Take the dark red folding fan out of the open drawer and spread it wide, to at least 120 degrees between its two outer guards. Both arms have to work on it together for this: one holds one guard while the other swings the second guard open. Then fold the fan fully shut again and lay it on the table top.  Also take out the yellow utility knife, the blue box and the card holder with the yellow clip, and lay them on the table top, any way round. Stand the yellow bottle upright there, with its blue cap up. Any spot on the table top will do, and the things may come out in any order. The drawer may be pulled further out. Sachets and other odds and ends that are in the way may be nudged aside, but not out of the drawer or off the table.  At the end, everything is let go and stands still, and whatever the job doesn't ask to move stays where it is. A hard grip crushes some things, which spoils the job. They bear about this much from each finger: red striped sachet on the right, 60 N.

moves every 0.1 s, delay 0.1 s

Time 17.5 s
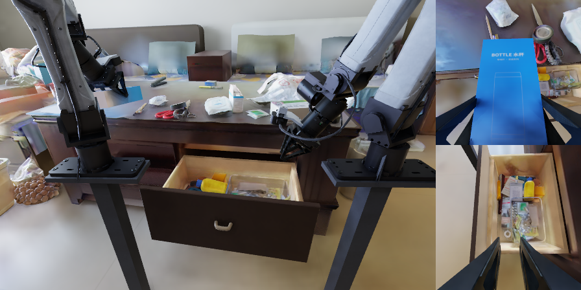C527 R543578387444582511520500598033 L409543436520583552597490479078

L449471540512479508490
L451471539512480508490
L449471540512479508490
L448470541511478508490
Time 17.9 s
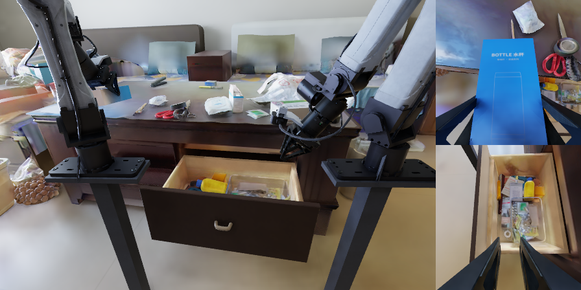C527 R543578387444582511520500598033 L399544443509584554600491496078

L450470539511479508490
L447469540512478509490
L446470540512478509490
L448470538512479509490
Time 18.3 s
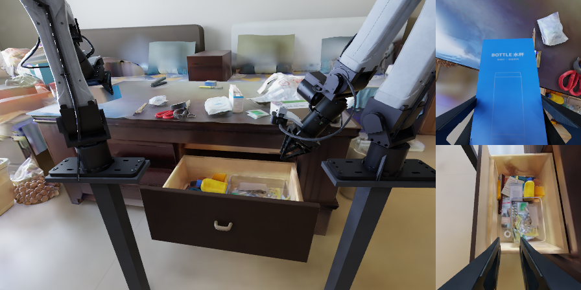C527 R543578387444582511520500598033 L387546451498585553598492517078

L446470539512478510490
L445469540511477510490
L447469539511478510490
L445469539511477511490
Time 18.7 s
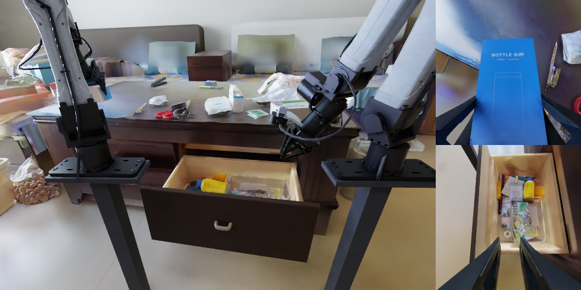C527 R543578387444582511520500598033 L378547458488585551595494532078

L445471538511476511490
L447471536511478510490
L446473536511477510490
L446474536510476510490
